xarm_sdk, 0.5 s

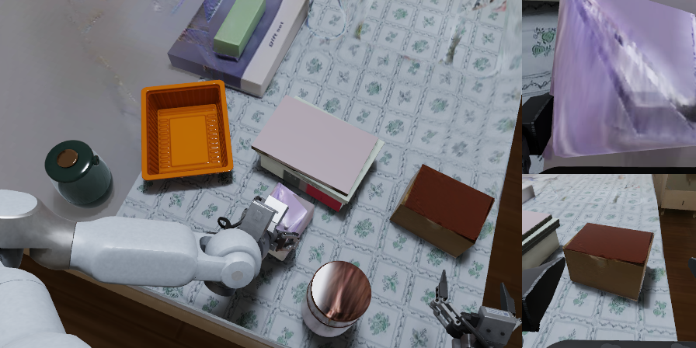R 423 -217 208, 95 14 -26, 15 -99 0, 98. L 453 155 37, 60 -9 -80, -16 -99 -1, 90. Camera 101 55 1010, 42 17 -89, 37 -93 0
right.set_servo_cartesian([423.1, -216.9, 208.1, -179.9, -74.9, 8.3])
right.set_gripper_position(850)
left.set_servo_cartesian([453.3, 154.9, 37.3, -179.6, -37.1, -9.5])
left.set_gripper_position(774)

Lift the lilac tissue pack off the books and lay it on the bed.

left.set_servo_cartesian([451.9, 153.6, 65.7, -179.7, -37.0, -9.6])
left.set_gripper_position(850)
